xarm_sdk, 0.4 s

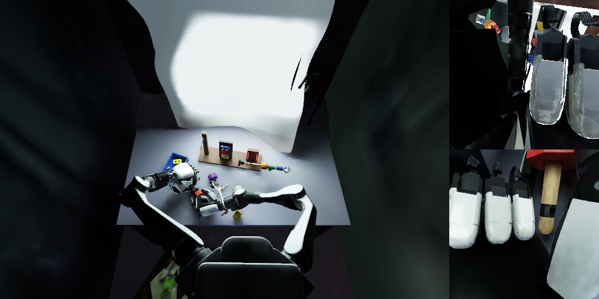R 319 209 26, 50 48 -72, 70 -71 1, 44, tips 42 111 74, 46 40 80, 22 79 11, 36 77 -2, 48 77 -19. L 363 250 25, -40 -49 -77, 75 -66 3, 25, tips 21 -98 80, 21 -47 81, 16 -73 18, 32 -72 8, 49 -71 -4. Camera -127 50 1248, 51 3 -86, 6 -100 0
right.set_servo_cartesian([319.0, 208.5, 26.1, 179.5, -43.6, 44.8])
right.set_gripper_position(402)
right.move_thumb(42.2, 110.9, 74.0)
right.move_index(45.5, 40.2, 80.4)
right.move_middle(22.5, 78.7, 10.9)
right.move_ring(35.7, 77.5, -2.3)
right.move_little(47.5, 76.5, -19.0)
left.set_servo_cartesian([363.0, 249.6, 24.8, 177.5, 39.4, 46.9])
left.set_gripper_position(222)
left.move_thumb(20.5, -97.7, 80.1)
left.move_index(20.7, -46.5, 81.4)
left.move_middle(15.6, -73.1, 17.9)
left.move_ring(32.0, -72.2, 7.6)
left.move_little(48.7, -71.3, -3.6)

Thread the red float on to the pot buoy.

right.set_servo_cartesian([327.0, 217.0, 26.4, 179.6, -43.8, 45.1])
right.set_gripper_position(243)
right.move_thumb(42.2, 111.1, 74.1)
left.set_servo_cartesian([363.0, 249.5, 24.9, 177.5, 39.5, 46.9])
left.set_gripper_position(91)
left.move_thumb(20.7, -97.6, 80.0)
